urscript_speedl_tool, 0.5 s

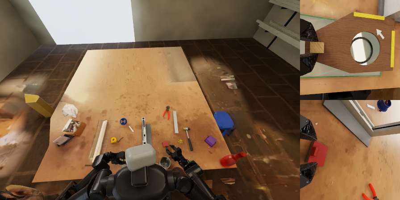R 183 1230 370, -40 55 73, 88 0 48, 42. L -256 1253 249, 42 91 5, 13 0 -99, 20. Camera 1307, 0 78 63, 100 1 0

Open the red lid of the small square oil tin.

speedl(in_tool([0.000, 0.000, 0.000, 0.00, 0.00, 0.00]), a=5) # right
rq_move(140) # right
speedl(in_tool([-0.002, -0.008, 0.030, -0.02, -0.01, 0.03]), a=5) # left
rq_move(232) # left
